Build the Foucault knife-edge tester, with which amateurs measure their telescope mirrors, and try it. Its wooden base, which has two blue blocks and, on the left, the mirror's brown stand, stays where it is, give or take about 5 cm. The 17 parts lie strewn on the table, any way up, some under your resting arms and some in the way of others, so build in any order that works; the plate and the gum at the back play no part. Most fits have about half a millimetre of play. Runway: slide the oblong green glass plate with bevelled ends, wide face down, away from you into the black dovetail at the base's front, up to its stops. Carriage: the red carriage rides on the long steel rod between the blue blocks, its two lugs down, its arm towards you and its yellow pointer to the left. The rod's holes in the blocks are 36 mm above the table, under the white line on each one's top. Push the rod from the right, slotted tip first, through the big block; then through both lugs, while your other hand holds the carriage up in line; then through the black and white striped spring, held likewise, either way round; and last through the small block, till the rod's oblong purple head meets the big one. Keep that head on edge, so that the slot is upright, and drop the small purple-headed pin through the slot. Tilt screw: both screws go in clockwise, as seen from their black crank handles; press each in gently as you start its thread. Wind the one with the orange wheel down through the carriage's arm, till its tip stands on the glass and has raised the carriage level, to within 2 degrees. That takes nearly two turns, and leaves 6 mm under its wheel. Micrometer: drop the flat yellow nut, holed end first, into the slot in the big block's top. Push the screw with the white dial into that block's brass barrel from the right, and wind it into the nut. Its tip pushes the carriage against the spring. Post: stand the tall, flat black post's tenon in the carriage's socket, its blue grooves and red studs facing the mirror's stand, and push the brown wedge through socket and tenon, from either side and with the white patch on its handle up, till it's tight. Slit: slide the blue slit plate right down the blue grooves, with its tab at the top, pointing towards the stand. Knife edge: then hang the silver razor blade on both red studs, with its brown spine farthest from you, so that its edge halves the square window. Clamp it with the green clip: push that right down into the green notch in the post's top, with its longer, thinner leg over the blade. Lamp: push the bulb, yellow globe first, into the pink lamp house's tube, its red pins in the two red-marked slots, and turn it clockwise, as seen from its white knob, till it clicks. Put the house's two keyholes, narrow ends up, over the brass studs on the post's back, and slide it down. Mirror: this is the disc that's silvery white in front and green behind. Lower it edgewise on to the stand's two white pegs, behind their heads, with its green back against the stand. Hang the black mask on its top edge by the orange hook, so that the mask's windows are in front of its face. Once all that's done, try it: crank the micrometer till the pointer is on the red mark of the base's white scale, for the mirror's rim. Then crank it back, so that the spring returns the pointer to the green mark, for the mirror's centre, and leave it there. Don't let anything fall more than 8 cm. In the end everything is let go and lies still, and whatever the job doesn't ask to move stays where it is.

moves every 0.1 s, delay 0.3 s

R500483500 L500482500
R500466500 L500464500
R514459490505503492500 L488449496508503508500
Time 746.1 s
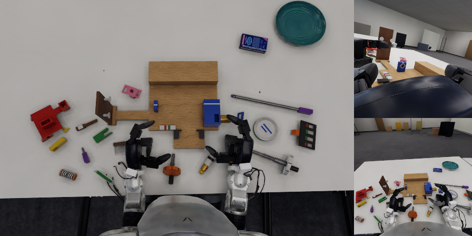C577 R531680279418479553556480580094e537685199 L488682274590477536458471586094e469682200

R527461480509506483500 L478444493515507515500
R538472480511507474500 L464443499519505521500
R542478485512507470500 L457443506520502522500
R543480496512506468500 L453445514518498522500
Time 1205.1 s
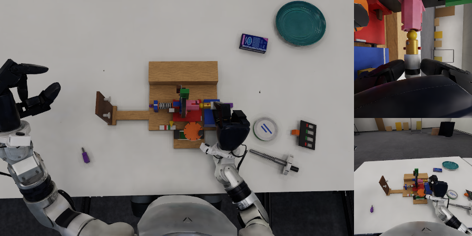C577 R529675297465529589502405531021e553683221 L442608293581515557483413547030e429652230

R497500500
hold
hold
hold
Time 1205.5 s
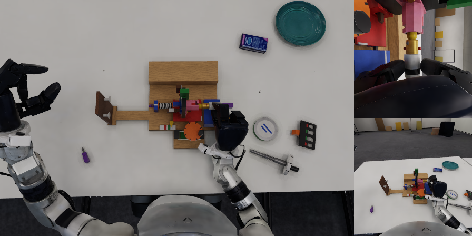C577 R528675297465529589502405532021e553684221 L442608293581515557483413547030e429652230

R498499501
R497499501
R496499501
R496499501
R496499501
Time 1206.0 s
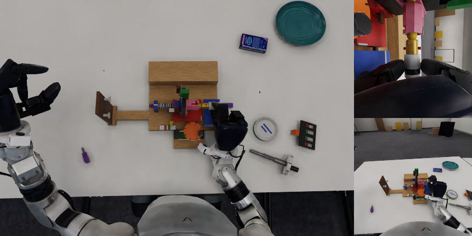C577 R528675297465529589502405532021e552684221 L442608293581515557483413547030e429652230

R496499501
R496499500
R495499500
R495499500
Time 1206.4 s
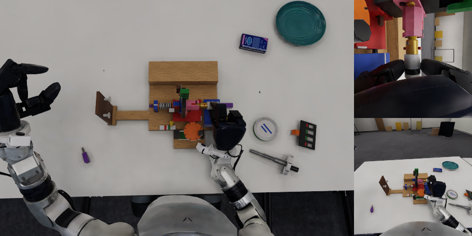C577 R527675297466529589502405532021e551684221 L442608293581515557483413547030e429652230

R494499500
R494499500
R493499500
R493500500
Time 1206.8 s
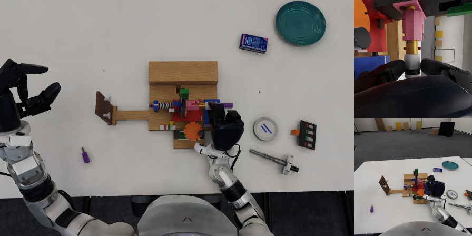C577 R525675297466529589502405532021e551684222 L442608293581515557483413547030e429652230

R493500500
R494500500
R494500500
R494500500
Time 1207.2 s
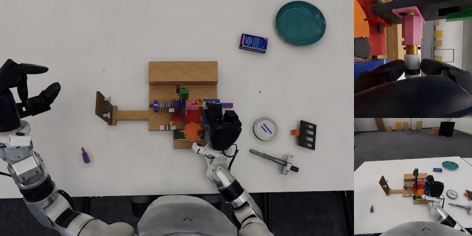C577 R524675297466529589502405531021e549684222 L442608293581515557483413547030e429652230

R494501500
R494501500
R494500500
R495501500
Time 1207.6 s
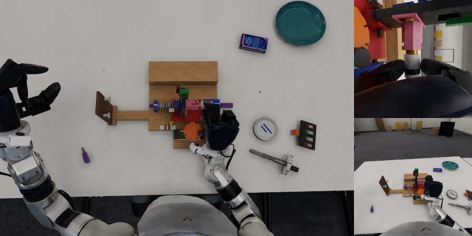C577 R522675297466529589502405531021e548684223 L442608293581515557483413547030e429652230

R495501500
R495501500
R495500500
R495501500
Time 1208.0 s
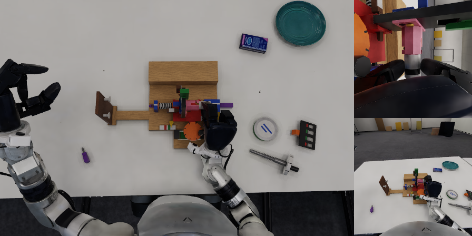C577 R521675297466528590502405531021e547684223 L442608293581515557483413547030e429652230

R495501500
R495501500
R495501500
R495501500
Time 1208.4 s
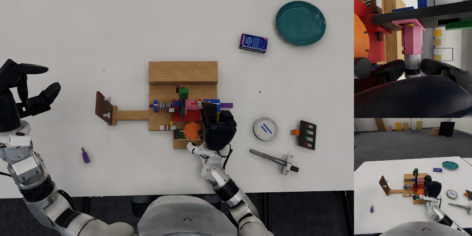C577 R521675297467528590502405530021e547684223 L442608293581515557483413547030e429652230

R496501500
R497500499
R497500499
R497502499499498501490
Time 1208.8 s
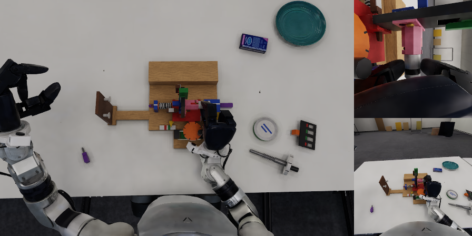C577 R520674297467528590502405530021e547684223 L442608293581515557483413547030e429652230

R497503499
R497503499490498501490
R497503500481498500490
R497502499476499500490
R498502498475499500490
R498502498475499500490
R499502498476499500490
